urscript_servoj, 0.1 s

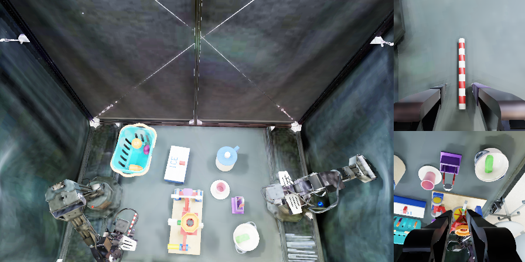R joints 19 -50 25 -3 89 8, -48 -299 309, -8 42 -90, -98 -19 0, 18. L joints -62 9 40 22 69 -152, -152 306 16, 55 -13 -82, -25 -97 -1, 33. Camera -229 5 1247, 44 -1 -90, 2 -100 2
servoj([0.3314, -0.8697, 0.4313, -0.0595, 1.5528, 0.1389]) # right
rq_move(179) # right
servoj([-1.0903, 0.1614, 0.7028, 0.3884, 1.2055, -2.6559]) # left
rq_move(115) # left

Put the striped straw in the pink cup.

servoj([0.3311, -0.8357, 0.4237, -0.0577, 1.5567, 0.1480]) # right
rq_move(175) # right
rq_move(255) # left
